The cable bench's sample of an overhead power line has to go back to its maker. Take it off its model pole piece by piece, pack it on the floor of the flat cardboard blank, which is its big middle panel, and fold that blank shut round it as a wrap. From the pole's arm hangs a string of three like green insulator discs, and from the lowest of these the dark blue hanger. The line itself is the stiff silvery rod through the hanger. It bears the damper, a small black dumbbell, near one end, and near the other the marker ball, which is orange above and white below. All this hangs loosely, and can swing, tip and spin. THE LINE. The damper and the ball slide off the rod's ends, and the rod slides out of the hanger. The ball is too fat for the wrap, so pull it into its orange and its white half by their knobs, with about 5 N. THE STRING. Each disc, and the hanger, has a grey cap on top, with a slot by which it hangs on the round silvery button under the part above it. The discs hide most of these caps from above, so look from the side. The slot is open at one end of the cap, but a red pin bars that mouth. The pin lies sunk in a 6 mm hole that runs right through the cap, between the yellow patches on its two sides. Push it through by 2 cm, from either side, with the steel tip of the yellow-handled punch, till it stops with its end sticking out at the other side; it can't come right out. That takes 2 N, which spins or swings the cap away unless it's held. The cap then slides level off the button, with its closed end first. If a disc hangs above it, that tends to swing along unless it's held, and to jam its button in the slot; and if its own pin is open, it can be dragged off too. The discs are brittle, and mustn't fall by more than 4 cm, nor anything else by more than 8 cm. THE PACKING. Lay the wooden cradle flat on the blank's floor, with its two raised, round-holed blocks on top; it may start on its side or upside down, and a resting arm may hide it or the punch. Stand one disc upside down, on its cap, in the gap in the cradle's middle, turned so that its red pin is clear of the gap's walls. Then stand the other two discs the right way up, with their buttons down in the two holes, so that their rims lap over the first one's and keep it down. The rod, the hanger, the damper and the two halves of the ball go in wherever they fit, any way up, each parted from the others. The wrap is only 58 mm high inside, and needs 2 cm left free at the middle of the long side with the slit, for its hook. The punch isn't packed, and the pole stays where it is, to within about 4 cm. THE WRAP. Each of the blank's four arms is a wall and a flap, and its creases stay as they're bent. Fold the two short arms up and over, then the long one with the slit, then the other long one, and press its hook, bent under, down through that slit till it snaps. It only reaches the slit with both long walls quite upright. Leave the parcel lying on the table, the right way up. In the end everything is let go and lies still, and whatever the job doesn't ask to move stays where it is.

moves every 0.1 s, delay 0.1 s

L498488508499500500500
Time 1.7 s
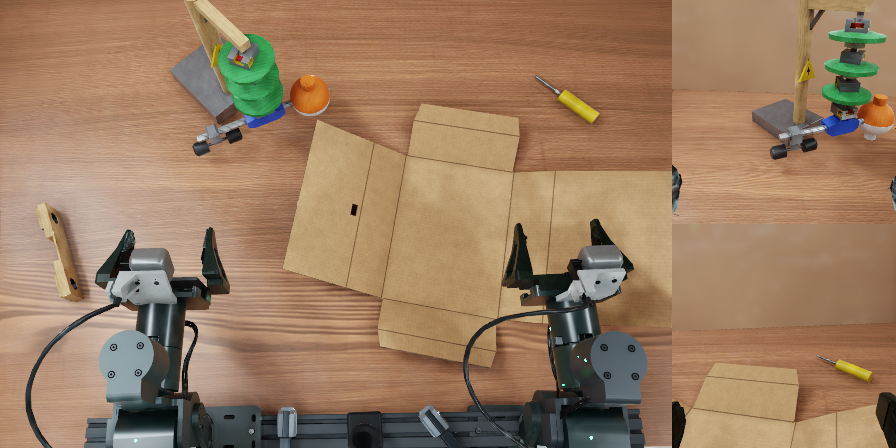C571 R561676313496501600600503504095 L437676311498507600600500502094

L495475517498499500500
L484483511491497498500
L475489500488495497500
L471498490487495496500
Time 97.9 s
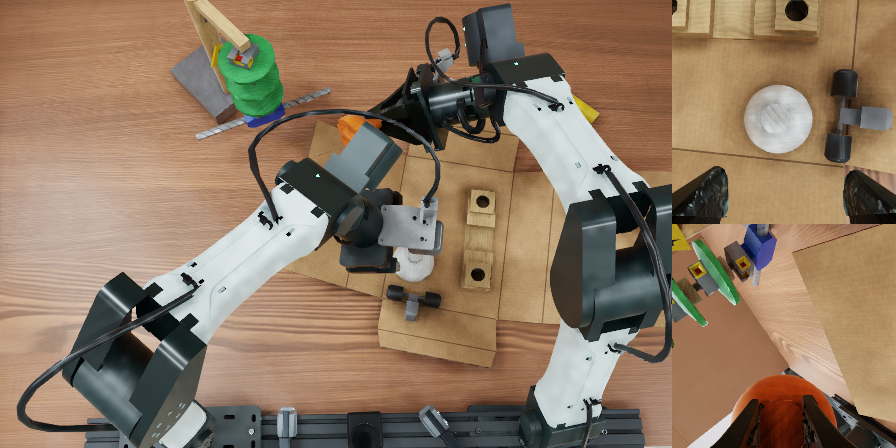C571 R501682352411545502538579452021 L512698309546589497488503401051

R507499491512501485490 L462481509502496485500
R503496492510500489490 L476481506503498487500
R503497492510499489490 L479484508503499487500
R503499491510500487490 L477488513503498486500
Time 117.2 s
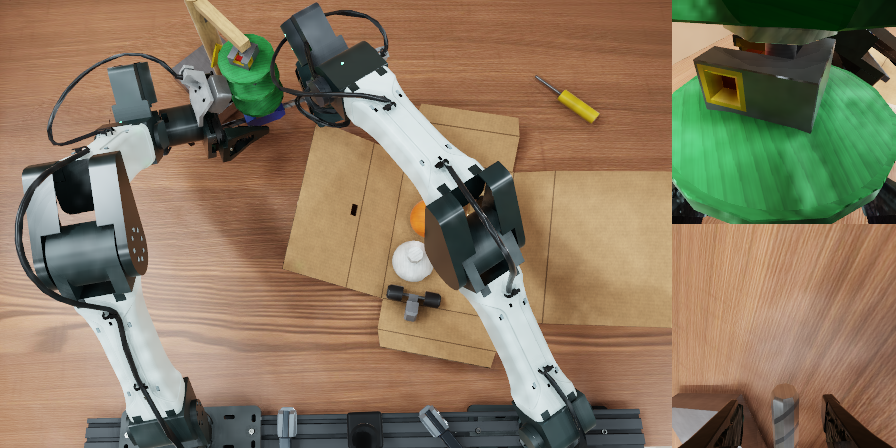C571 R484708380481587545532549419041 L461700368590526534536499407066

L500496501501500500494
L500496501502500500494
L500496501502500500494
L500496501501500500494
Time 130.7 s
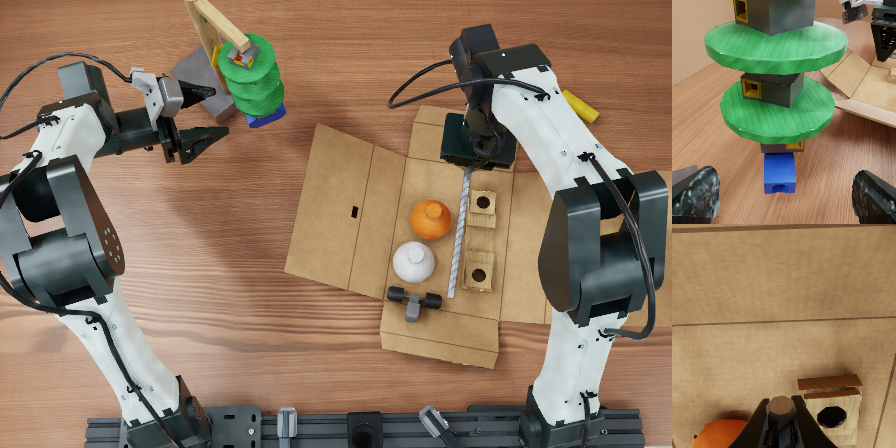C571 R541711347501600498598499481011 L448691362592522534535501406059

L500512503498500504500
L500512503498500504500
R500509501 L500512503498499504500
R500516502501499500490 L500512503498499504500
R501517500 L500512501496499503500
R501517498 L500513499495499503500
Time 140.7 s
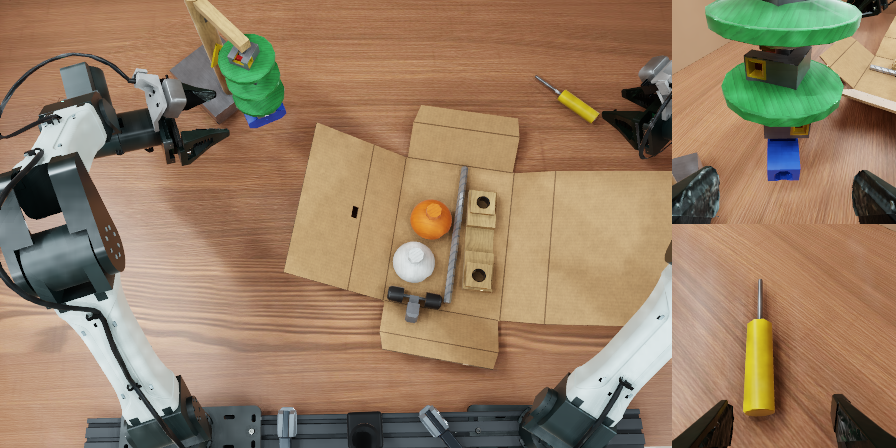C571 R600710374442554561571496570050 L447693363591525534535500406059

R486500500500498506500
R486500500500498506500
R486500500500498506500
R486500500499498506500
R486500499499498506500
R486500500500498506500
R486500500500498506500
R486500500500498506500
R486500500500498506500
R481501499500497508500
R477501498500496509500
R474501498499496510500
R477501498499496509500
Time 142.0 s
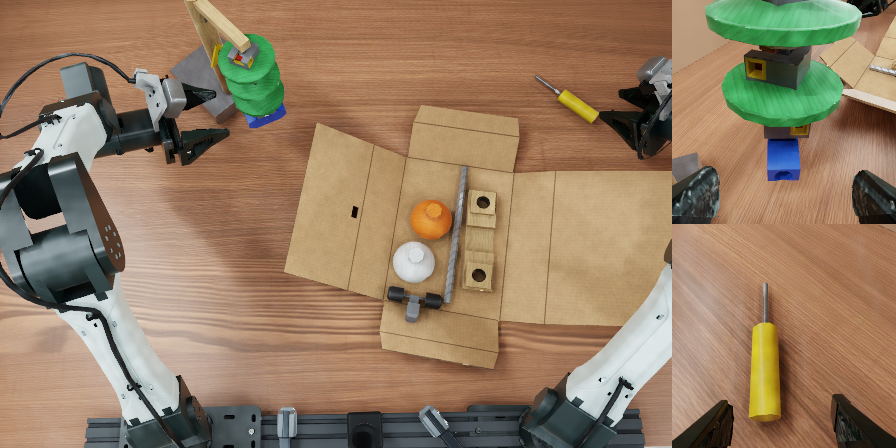C571 R599710374441553561570497571050 L447693363591525534535500406059

R481501498499497508500
R485501498499498507500
R486501498499498506500
R486502498499498506500
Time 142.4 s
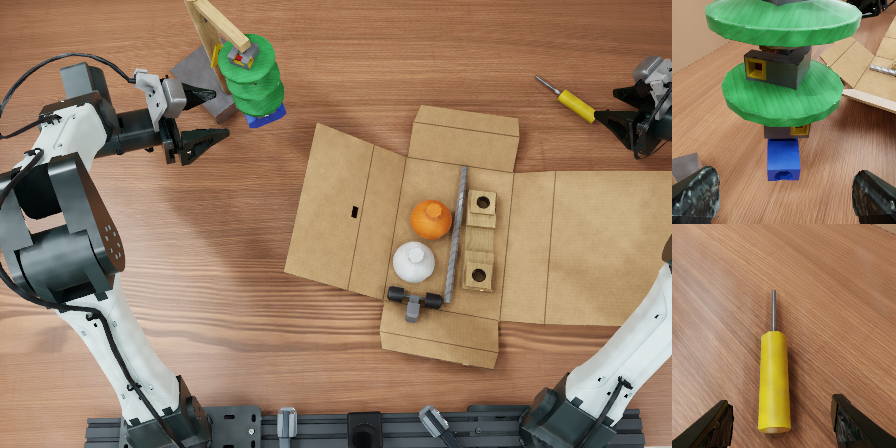C571 R596710374439552560569498572050 L447693363591525534535500406059

R489502498499499505500
R492501499499499504500
R495501499499500504500
R498501500499501503500
R498501500
R498501500
R497500500
R497500500
R496500500
R496500500
R496500500
R496500500
R496500500
R496500500
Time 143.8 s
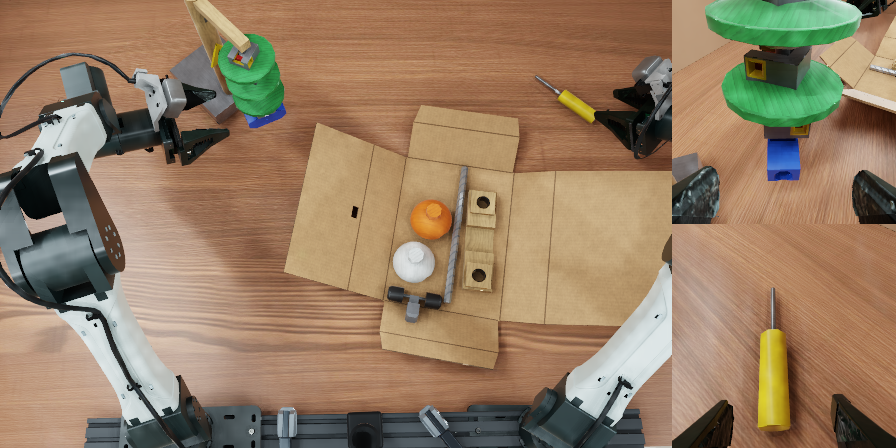C571 R597710374439552560570499572050 L447693363591525534535500406059

R497500500
R497500500
R497500500
R498499500
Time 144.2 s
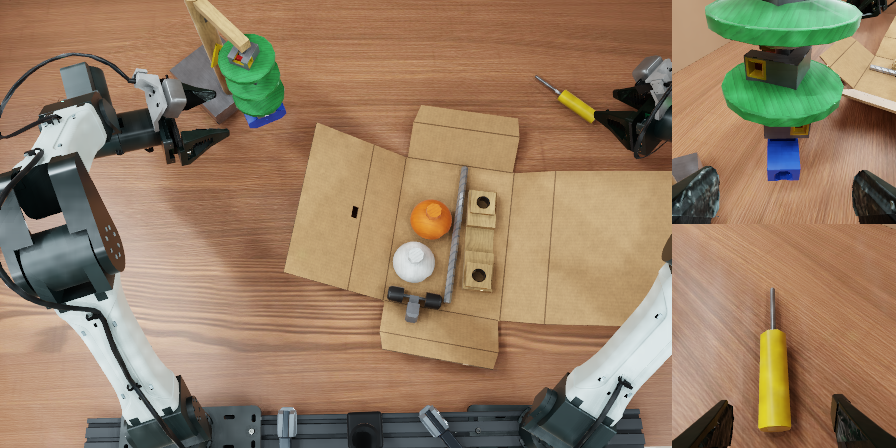C571 R596710374439552560570500571050 L447693363591525534535500406059

R498499500
R498499500
R497499500
R498498500
R498499499
R498498500
R493506502
R488513505501498501500
R484519504
R481521504498498503500
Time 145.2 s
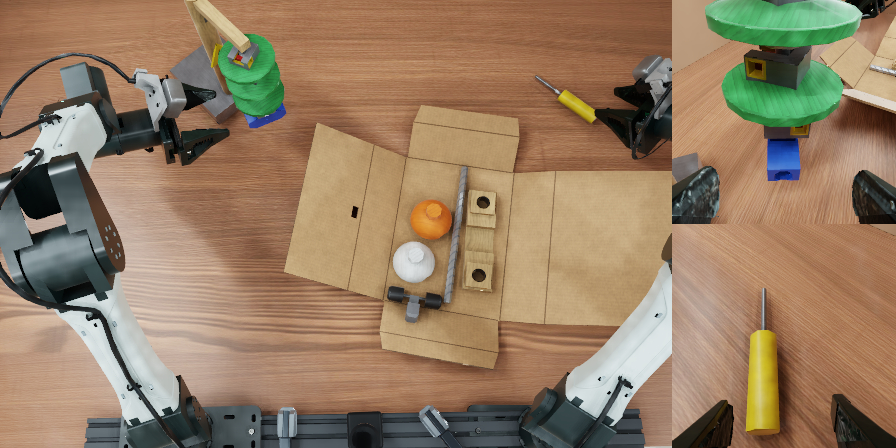C571 R597712376440551561571498571050 L447693363591525534535500406059

R482518504498498503500
R486511502498499502500
R488509501
R488509501
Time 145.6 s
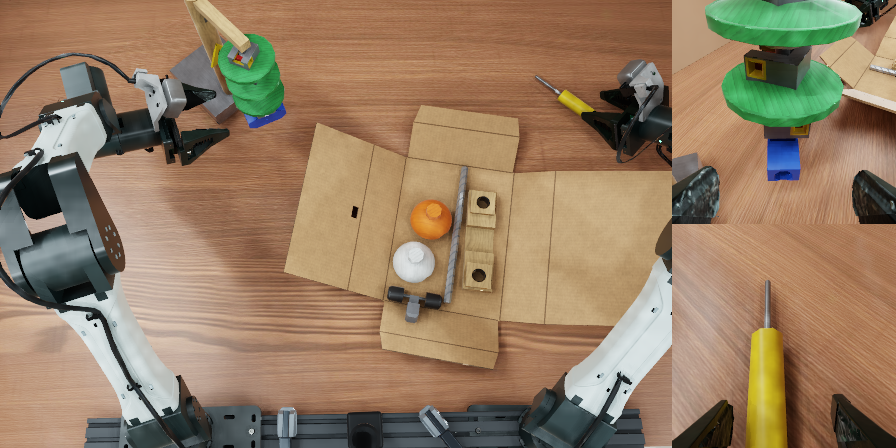C571 R594717377439551561570499571050 L447693363591525534535500406059

R488510501
R487512501498499501500
R488513501
R488513501497499501500
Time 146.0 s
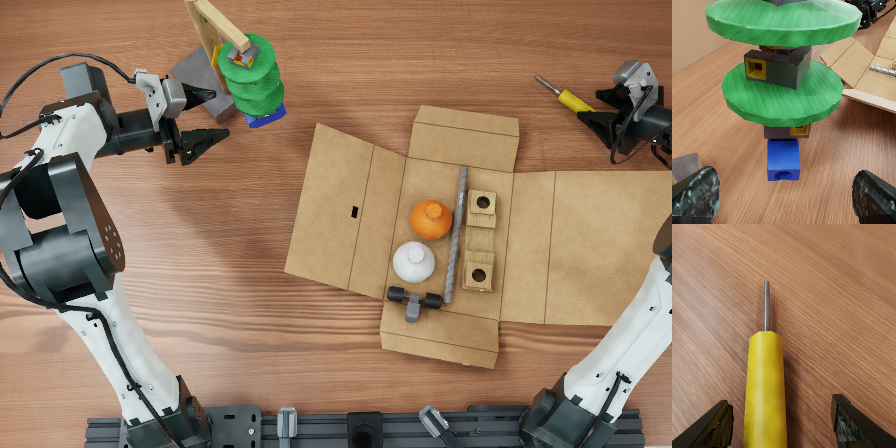C571 R593718378439550561570498571050 L447693363591525534535500406059

R490510500497499501500
R491507499
R493503500
R493502500
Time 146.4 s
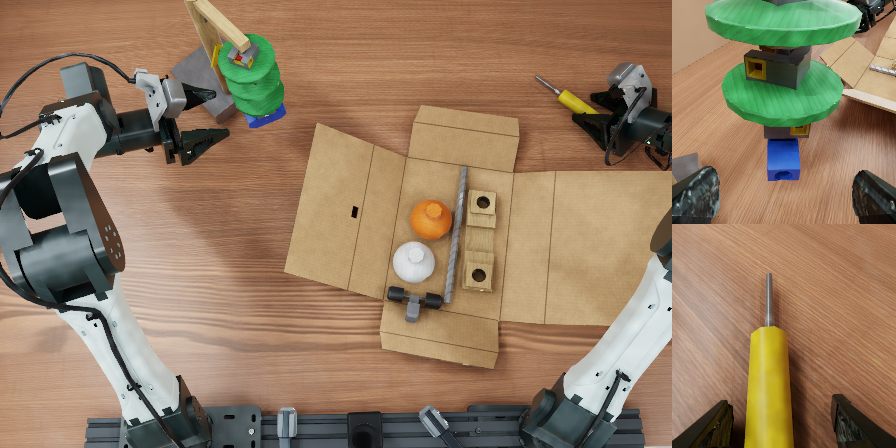C571 R592720379439551560570500571050 L447693363591525534535500406059

R493502500
R493502500
R493502500
R493502500
R494502499
R496502499
R499501499
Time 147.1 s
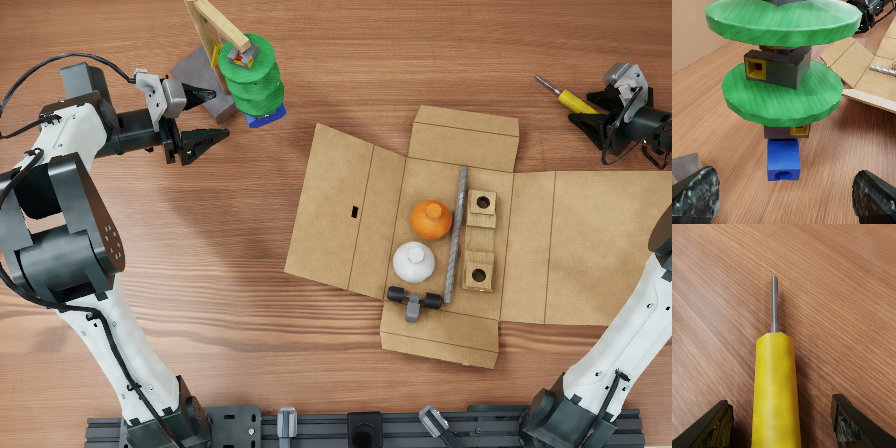C571 R590721379438551560570500572050 L447693363591525534535500406059

R499501499
R499502499
R499502499
R499501499
R499501499
R499502499
R499501499
R499501498
R499502498
R499501499500500500460
R499502499500500500460
R500502498500500500471
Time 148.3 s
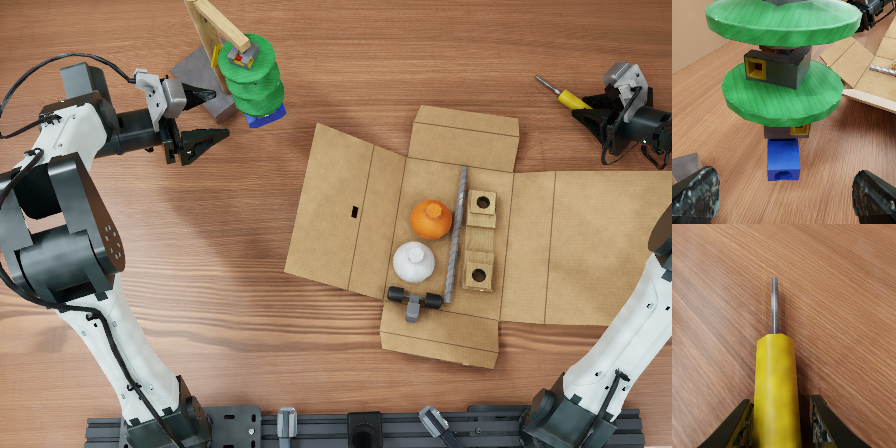C571 R590721379438551560570500572024 L447693363591525534535500406059

R499501498499500500482
R499502498499500500482
R499502498499500500482
R499502498
R500501498
R499501498
R500501498
R500502498
R499501498
R500501498
R499502498
R500502498
R499502498
R499501498
R500501498
R500502498
R499489498 L500491496497495495500
R499477498 L500483492494491489500
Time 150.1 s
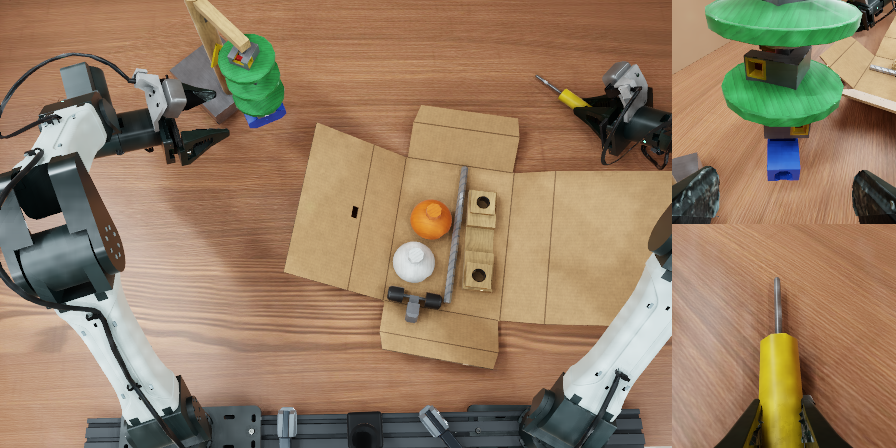C571 R590721379438551560570500572019 L447693363591525534535500406059

R500464499 L502472483485488481500
R502452502502500498490 L504461479477487474500
R493448501505501495490 L503465477471489472500
R482445500507502492490 L501475478468489472500
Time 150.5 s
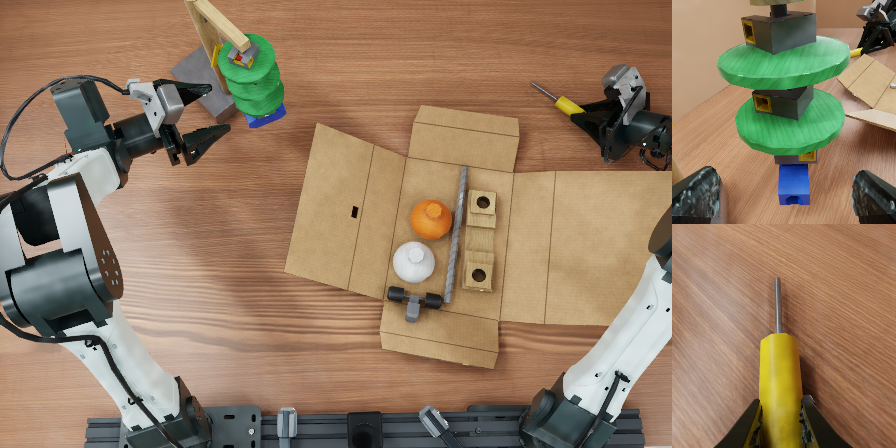C571 R588719376436553556569509571019 L448687362588513545544510411059

R470447493505502492490 L500480479467490473500
R474461492501502494490 L497485485470491477500
R475469489499503495490 L495484491473490480500
R476473487499504494490 L493482493480489482500
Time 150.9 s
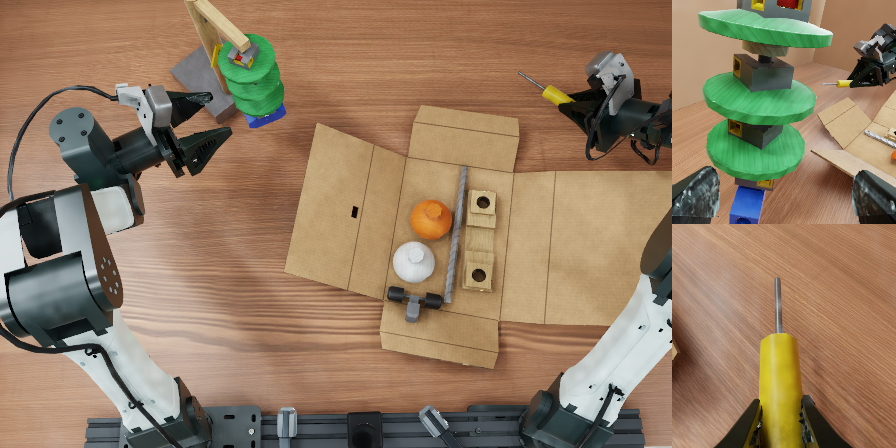C571 R579709373440556557570502572019 L450682356588504548548484414059

R471469485499504493490 L493478494484488484500
R477468491501504494490 L492482496486489486500
R478467491502504494490 L492482497488488486500
R476470488501505494490 L492480497490487487500
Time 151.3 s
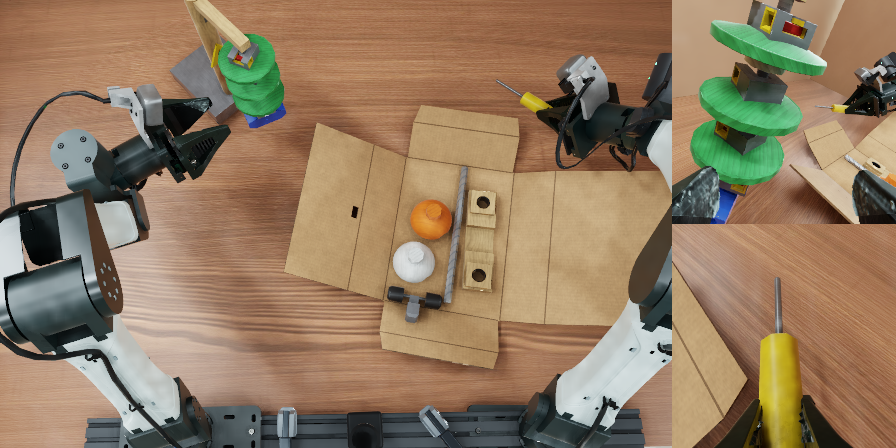C571 R569705369443561555570502571019 L450679354585501552550468419059

R470470484500505494490 L492480496490487485500
R477471489501504495490 L492480498493488488500
R479470490502505496490 L493482498492488488500
R478472488501506496490 L494482497493488487500
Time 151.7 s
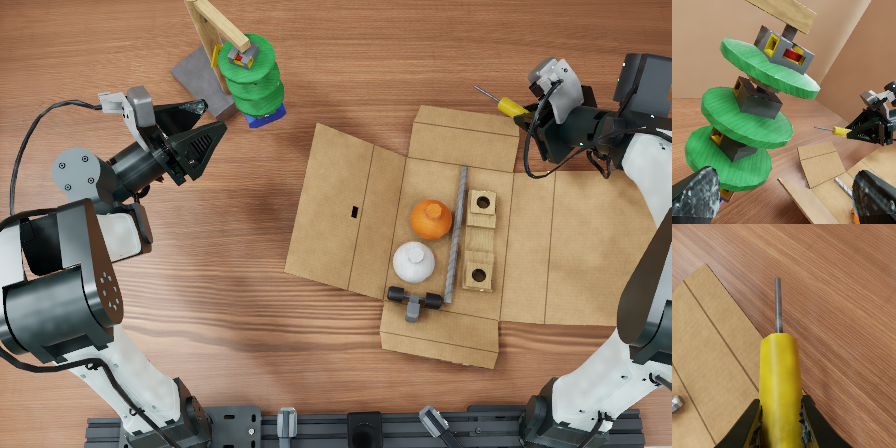C571 R558700364448566554572500569019 L450675352580496560553455428059

R470471485501506496490 L494480496494487487500
R477472490502505496490 L494483498495489488500
R479472490503506497490 L495483499495489488500
R478474488502507498490 L496483498495488487500
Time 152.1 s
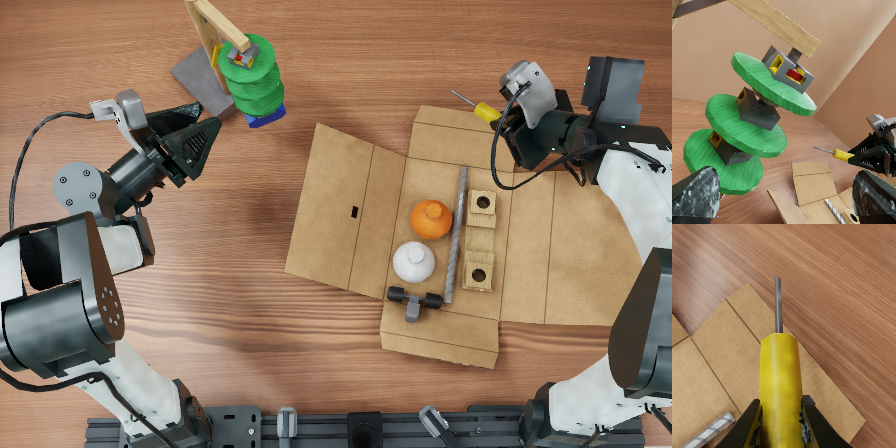C571 R549696359451569554573499568019 L449672351574493567554446435059

R471472484502507498490 L496482497494488487500
R478472489504507499490 L495483498496489489500
R479473489504508499490 L495485499496489489500
R478474488504509500490 L495488498495488487500
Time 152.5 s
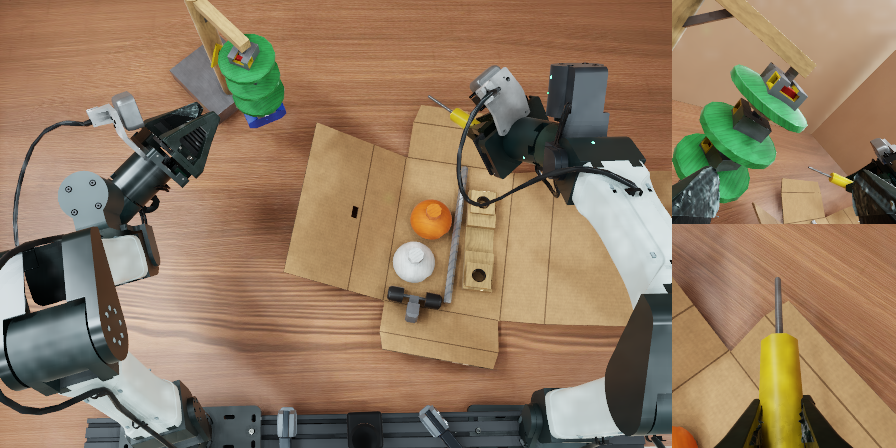C571 R538691354455570555575497566019 L449669350567490573553437443059

R472472485504508500490 L495488498494487486500
R480473490505508501490 L494488499496489488500
R481473490505509502490 L493488499496488488495
R479475488505510502490 L494490499495488488495
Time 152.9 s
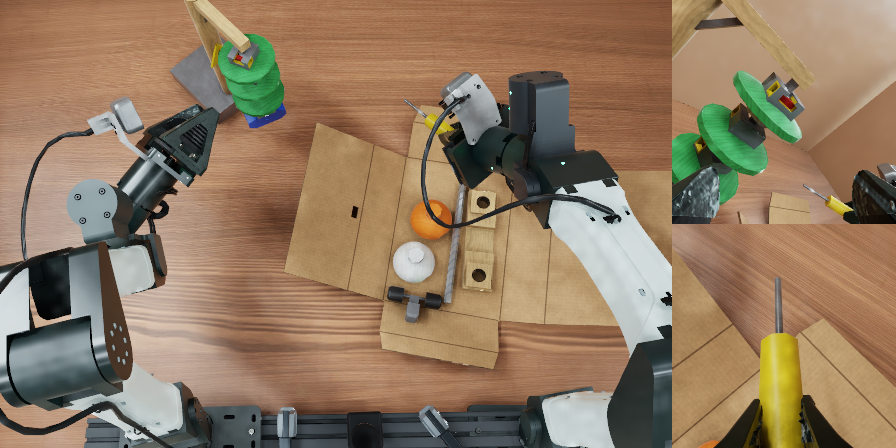C571 R528686349457570557578496563019 L449667350560488579550428451058

R472472485506509503490 L494489498495487487500
R480474490506509503490 L493489499497489489500
R482474491506510503490 L492492499496488488500
R480474490507511504490 L493494500495488487500
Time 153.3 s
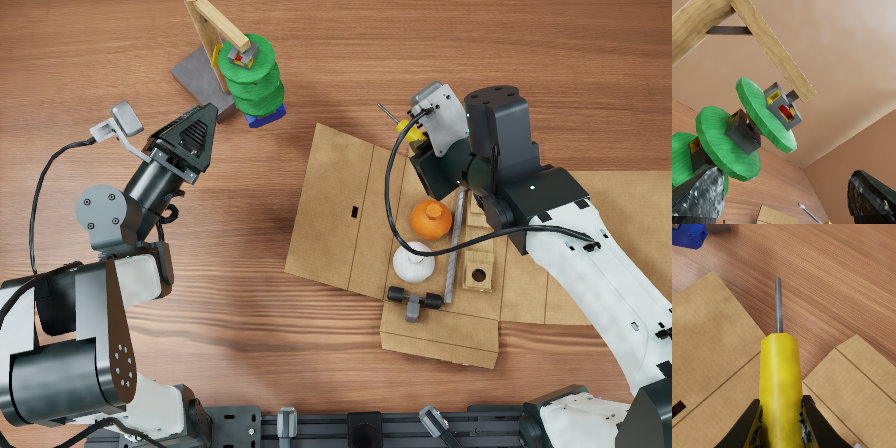C571 R517682345458567561580496560019 L450666350553488584546421459054

R474471486508511505490 L494493499495487486500
R483473490507510505490 L492492499497489489500
R484473491507511505490 L491493499496488488493
R482473491507512505490 L491495500495488487493
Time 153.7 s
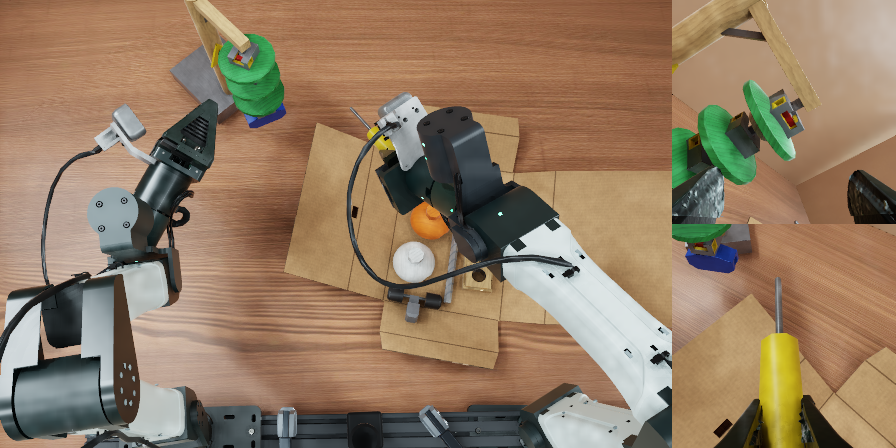C571 R507678340459564565583497556019 L450666350545488589541414468053

R474469487508511506490 L493496499495487486500
R483469493508511506490 L492495499497488489500
R484465496509512507490 L491496499497488488500
R482462497510512508490 L490497499496488488500
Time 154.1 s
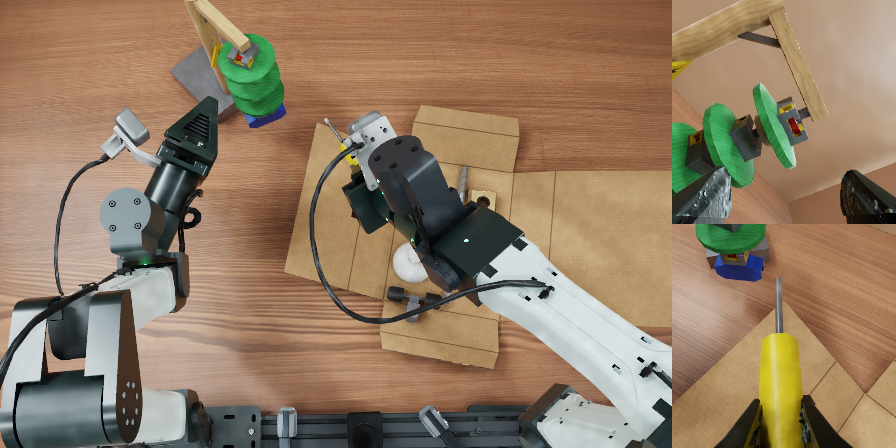C571 R497677334461562568586497552019 L450666351537489592534409476048

R478459496510511508490 L491498499496488488500
R481460499510511508490 L491496498497489489500
R488467503508510507490 L491495498498490491500
R496472506507509505490 L491497498496488488493
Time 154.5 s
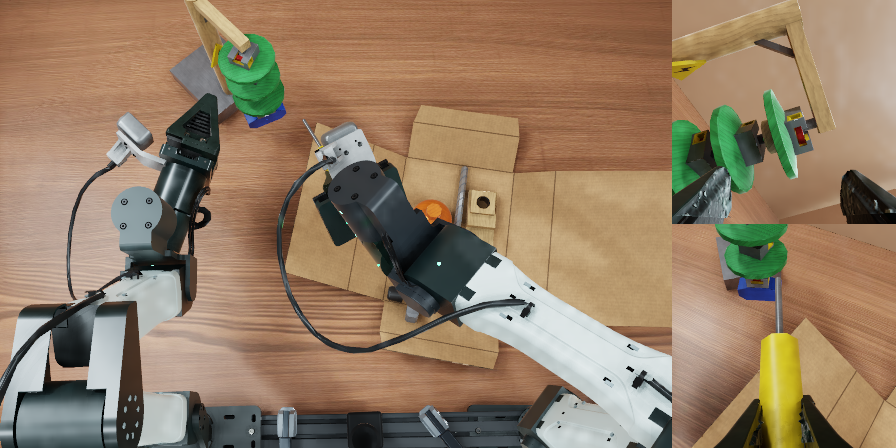C571 R489672330463557573588498547019 L450667352529492595527405483048

R501474509506507505490 L492498498494485484493
R502474509506505505490 L491498499493483481494
R501475508505504504490 L489496500494480479500
R501475507505504504490 L489493503497482483500
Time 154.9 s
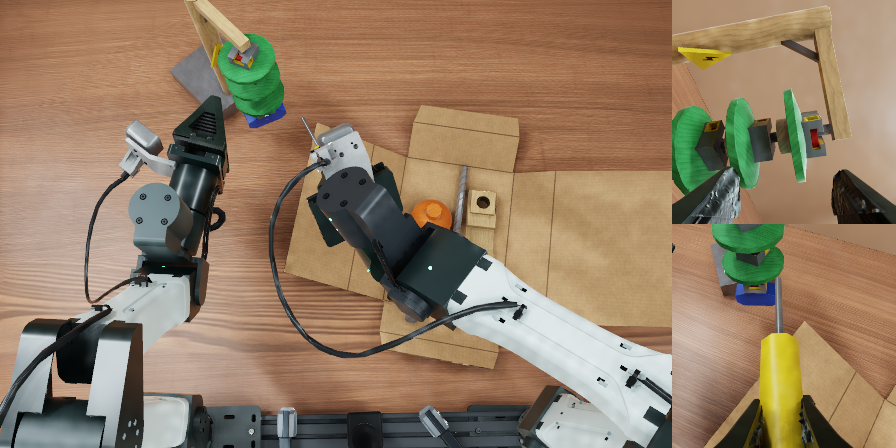C571 R488671330465556575590498544019 L452669352519499598516401496040

R501476507505503504490 L491488505500486487500
R501477506505503504490 L492484507503489491500
R501477506505503504490 L495483507503491493500
R501477506505503503490 L498486507503492494500
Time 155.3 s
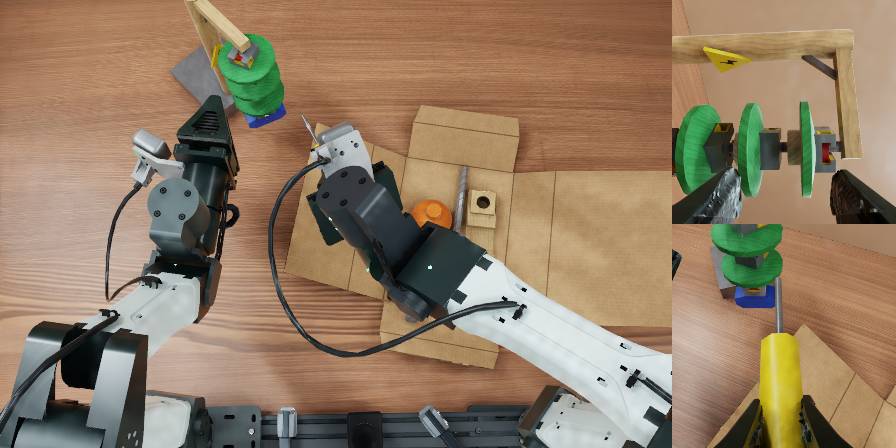C571 R488670330465555576590498543019 L452671353510503599507400502039

R501477506505503503490 L499489507502493494500
R501477506505502504490 L498491507502494495500
R500477506505502504490 L495493505501494496500
R500478506505502504490 L494493504501495497500
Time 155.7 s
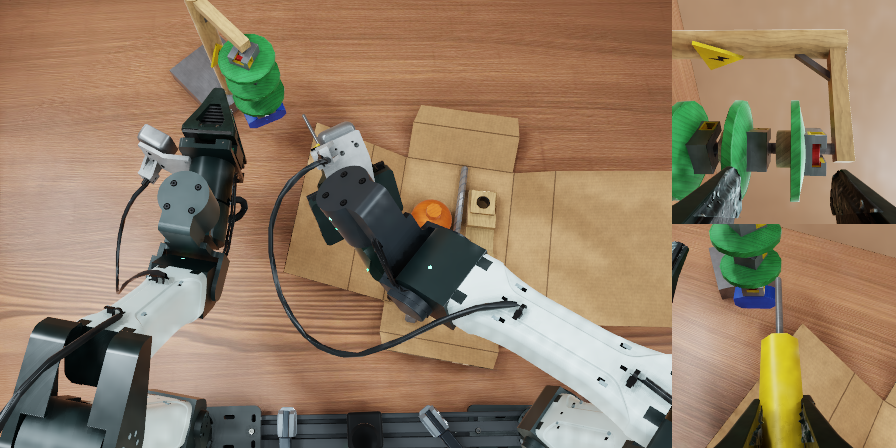C571 R489670330466555576590498543019 L453669355507502600503400502039

R500478506505502504490 L494493503502496497500
R501478506504502503490 L495491502503496497500
R501479505504502503490 L495491502503496497500
R501478505504502503490 L495492502503496498500
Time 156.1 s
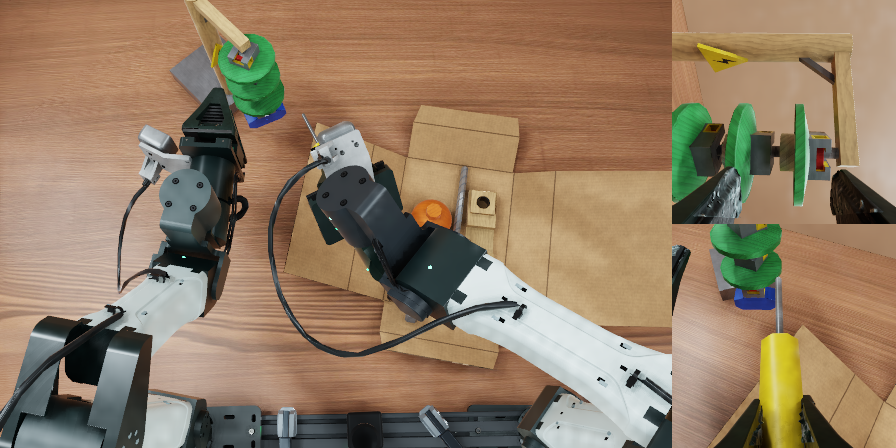C571 R489670330465555576590498543019 L453669355505503600502400503039

R500478506504502503490 L495492502503497498500
R501478506505502503490 L496492502503497498500
R500478506505502504490 L496491502503497498500
R501478505505502503490 L496492502503497498500
R501478505504502503490 L496492502503497498500
R501478505504502503490 L496492502503497498500
R501478505505502503490 L496491502503497498500
R500500500500500500490 L500500500500500500500
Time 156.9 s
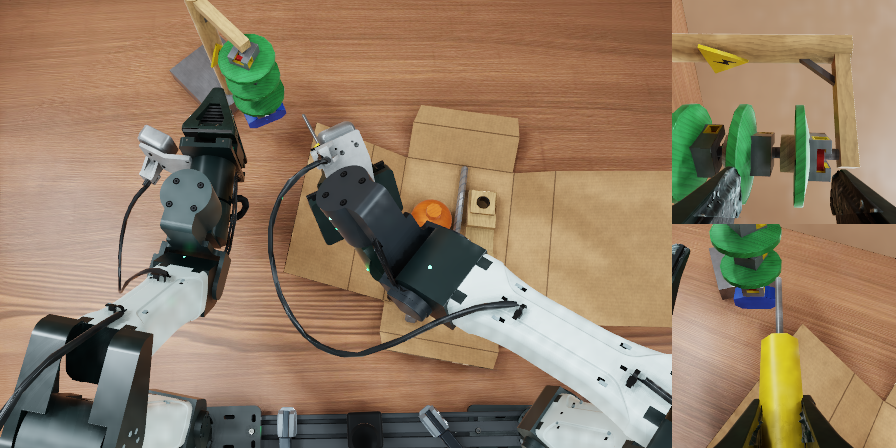C571 R489670330466555576590498543020 L453669355505503600502400503039

L500500500
hold
R501496500
R501489502502501502490
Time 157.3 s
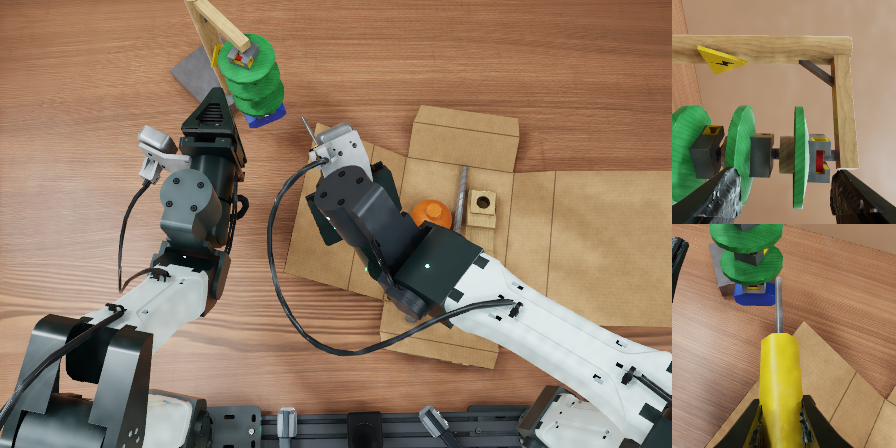C571 R488671330466556575590498543020 L453669355505503600502400503039

R502479504505502503490
R502473505506503504490
R502473505506503504490 L499498500
R502474505505503504490 L500498500
